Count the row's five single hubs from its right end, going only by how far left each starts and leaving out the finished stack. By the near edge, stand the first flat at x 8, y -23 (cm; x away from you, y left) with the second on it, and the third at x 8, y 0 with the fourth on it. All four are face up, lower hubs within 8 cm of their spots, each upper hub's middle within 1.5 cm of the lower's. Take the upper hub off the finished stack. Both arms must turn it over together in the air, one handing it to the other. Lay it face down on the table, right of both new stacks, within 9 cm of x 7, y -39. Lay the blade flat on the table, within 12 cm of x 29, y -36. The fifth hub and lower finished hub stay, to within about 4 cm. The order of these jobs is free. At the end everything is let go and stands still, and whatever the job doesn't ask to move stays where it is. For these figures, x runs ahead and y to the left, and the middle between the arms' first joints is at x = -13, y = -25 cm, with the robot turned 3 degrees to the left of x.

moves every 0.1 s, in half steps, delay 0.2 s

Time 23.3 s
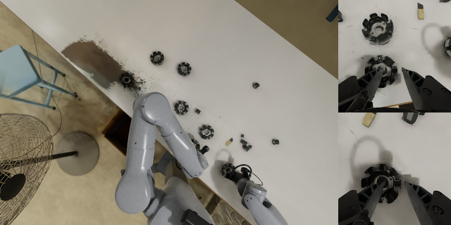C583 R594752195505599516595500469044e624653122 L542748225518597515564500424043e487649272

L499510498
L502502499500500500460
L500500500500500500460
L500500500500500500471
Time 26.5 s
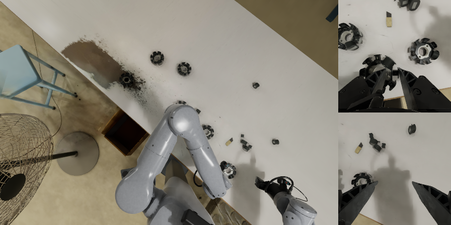C583 R623726192508597524595500469078e611647099 L561742208517598514565500424027e512651263

L413510580
L412512578
L426512567
L456528538
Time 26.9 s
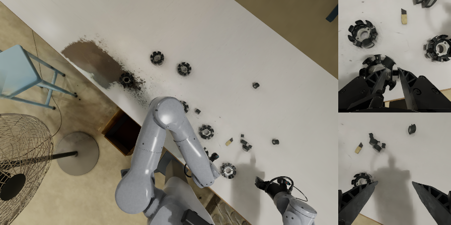C583 R623726192508597524595500469078e611647099 L549743219517597514564500423027e498649269

L479546519
L491546504
L493538500e503532501
L496520498e498522501
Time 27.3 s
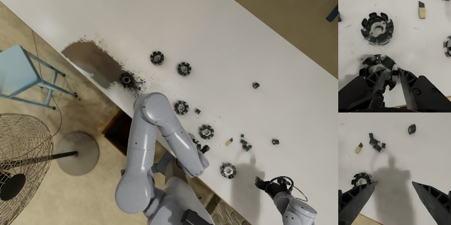C583 R623726192508597524595500469078e611647099 L542749226517597514564500423027e488649272

L496508498
hold
hold
hold
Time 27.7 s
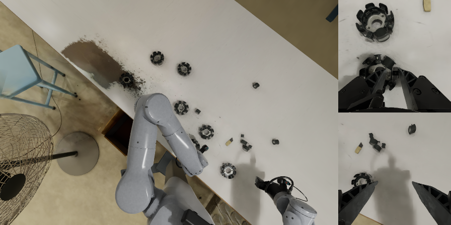C583 R623726192508597524595500469078e611647099 L542753226517598514564500424027e488653272

hold
L498500501500500500517
L500500500500500500517
L500482500500500500514
L499464498
L508444505501498497500
L515432512501494497500
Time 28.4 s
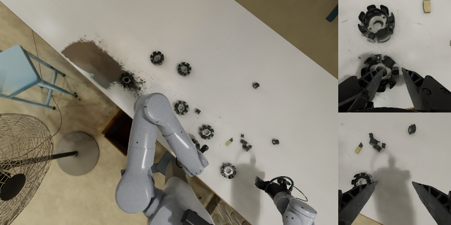C583 R623726192508597524595500469078e611647099 L541751226516598514565500424042e487651272

L540452536502482496500
L563478557504472495500
L575496568505464497500
L579500571503462498500
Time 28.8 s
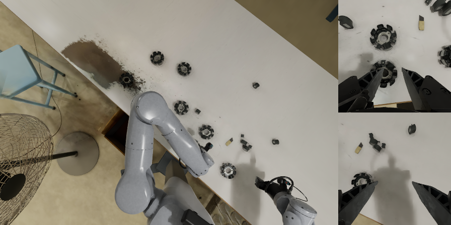C583 R623726192508597524595500469078e611647099 L548740232516597517573500432042e486647272

L560502552502472499500e522524498
L540500536501482497500e513524499
L518502510499492498500
L506502501
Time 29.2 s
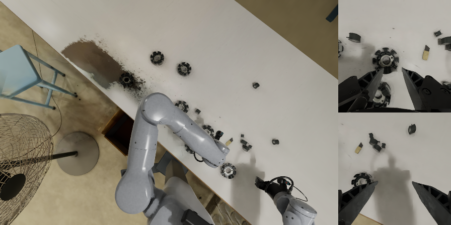C583 R623726192508597524595500469078e611647099 L560740244513597522586500449042e491649271

L500502496
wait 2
L507514510
L514526522
L510544522
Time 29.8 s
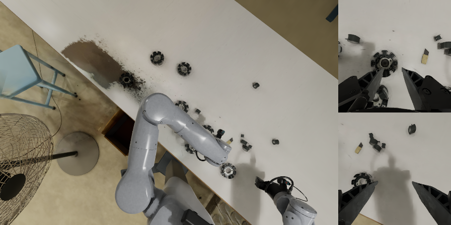C583 R623726192508597524595500469078e611647099 L561741244513597522586500450042e491651271

L505554516
L499552506
L498546501
L497526499e502524499
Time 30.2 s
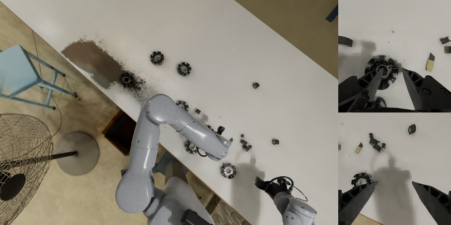C583 R623726192508597524595500469078e611647099 L564749248514597522586499450042e493654271

L496510498e497516499
L499502498500500500460
L500500500500500500460
L499500498500500500472
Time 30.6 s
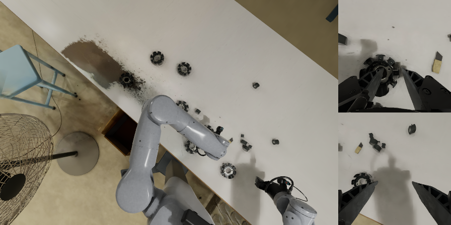C583 R623726192508597524595500469078e611647099 L564753248513597522586500450029e493658271

L499500498500500500474
L499500498500500500474
L500500500500500500474
L500484500
L500466500
L503440493
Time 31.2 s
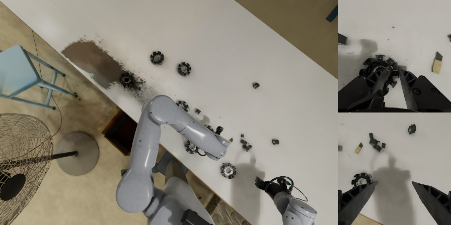C583 R623726192508597524595500469078e611647099 L563753248513597522586500450027e493657271

L502426489
L505446456501506497490
L502472430501508497490
L498496390500512500490
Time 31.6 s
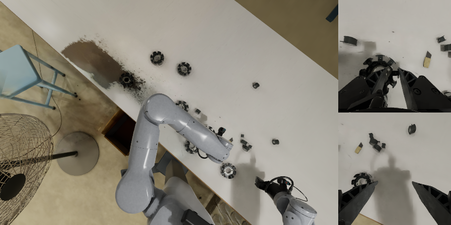C583 R623726192508597524595500469078e611647099 L563741245513596523586500450027e494653270

L499504372500514500490
L498510368498516501490
L497508378498516501490
L499506413500512500490
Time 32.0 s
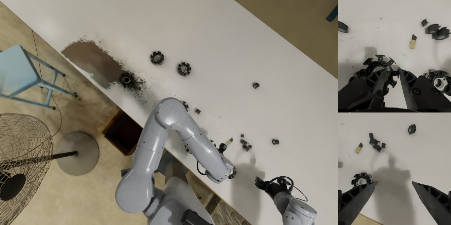C583 R623726192508597524595500469078e611647099 L563741225514596522583500444027e503654267

L500504441499508498490
L502502473e524488485
L500500488e512484492
hold
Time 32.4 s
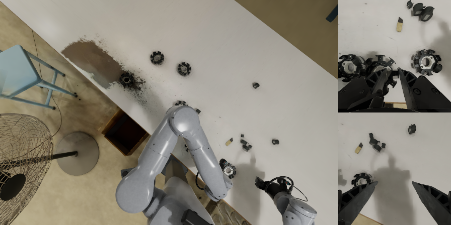C583 R623726192508597524595500469078e611647099 L562742208516597519579499439027e514656262

hold
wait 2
L498516501
L500530500
L498542501
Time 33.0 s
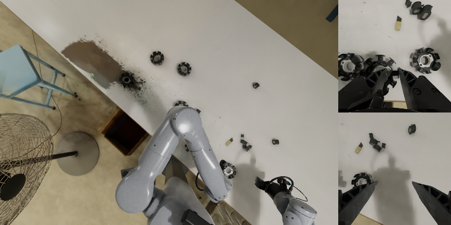C583 R623726192508597524595500469078e611647099 L563743208517597520579499439027e516655261

L500546500
L497540499
L497532499
L500518500
